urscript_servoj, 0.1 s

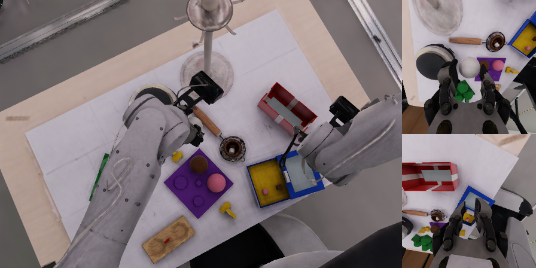R joints -2 -37 -47 -121 122 16 -63, 218 -280 105, 8 -23 -97, -94 -34 0, 20. L joints 44 -84 -31 -72 54 -21 -71, 397 -43 132, 7 -29 -95, -95 -32 3, 47. Camera 230 20 1024, 16 -8 -98, -46 -89 0
servoj([-0.0374, -0.6451, -0.8164, -2.1067, 2.1355, 0.2866, -1.1032]) # right
rq_move(213) # right
servoj([0.7633, -1.4636, -0.5416, -1.2576, 0.9461, -0.3714, -1.2347]) # left
rq_move(156) # left

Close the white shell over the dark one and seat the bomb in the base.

servoj([0.7765, -1.4742, -0.5037, -1.2661, 0.9631, -0.4064, -1.2181]) # left
rq_move(167) # left
